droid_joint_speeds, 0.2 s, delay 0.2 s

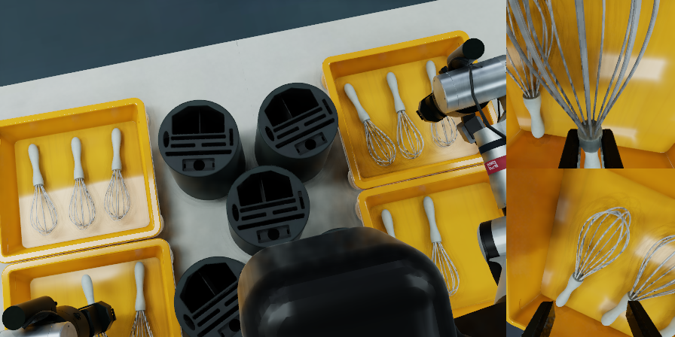R joints -44 -43 1 -71 -30 80 72, 437 -429 84, 20 -17 -96, -33 92 -23, 63. L joints 14 34 17 -127 44 84 -100, 159 357 69, 11 -9 -99, -11 99 -11, 14. Camera 146 41 1097, 23 -5 -97, -21 -98 0

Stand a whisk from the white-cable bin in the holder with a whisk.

[-0.14, 0.00, 0.06, 0.22, 0.06, -0.11, 0.57, 0.00, 0.00, 0.00, 0.00, 0.00, 0.00, 0.00, 0.00, 1.00]
